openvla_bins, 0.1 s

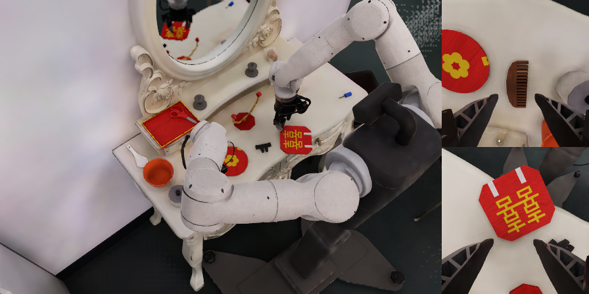R 238 -94 1418, 12 58 81, -50 74 -45, 63. L -64 77 1308, -13 42 90, -64 65 -40, 58. Camera 1357, 0 -52 -85

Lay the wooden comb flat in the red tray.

128 128 128 128 128 128 197 127 130 132 128 128 128 179
